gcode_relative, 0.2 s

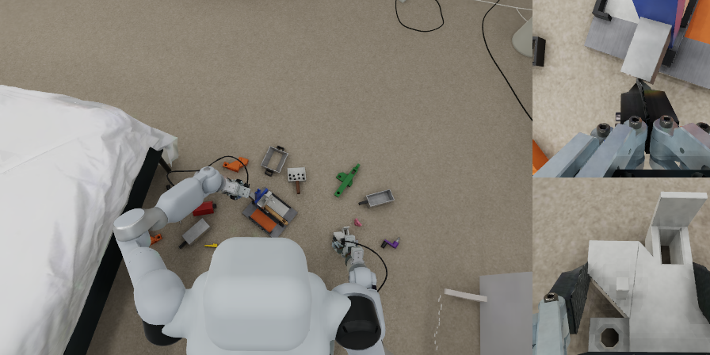R 301 -357 18, 70 7 -71, 10 -100 -1, 69. L 477 71 71, 8 -49 -87, -92 30 -26, 0. Camera 43 -14 1495, 34 0 -94, 1 -100 0

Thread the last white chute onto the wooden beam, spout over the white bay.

T1 G91 G1 X0.1 Y-0.1 Z22.5 A0.0 B0.0 C0.0 S56.4
T2 G91 G1 X0.0 Y0.0 Z0.0 A0.0 B0.0 C0.0 S0.5
